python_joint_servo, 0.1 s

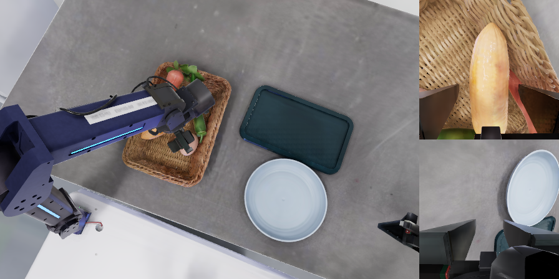R joints -30 95 69 -79 -27 -36, 237 -347 116, -1 52 -86, -2 86 52, 34. L joints -30 102 65 -51 -19 3, 296 189 43, 16 26 -95, 52 80 31, 69. Camera 127 0 776, 22 10 -97, 37 -93 -1
right.servo_j([-0.531, 1.651, 1.204, -1.387, -0.479, -0.623])
right.gripper.move(0.034)
left.servo_j([-0.525, 1.789, 1.137, -0.887, -0.330, 0.050])
left.gripper.move(0.069)

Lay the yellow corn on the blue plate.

left.servo_j([-0.517, 1.800, 1.126, -0.856, -0.328, 0.059])
left.gripper.move(0.065)
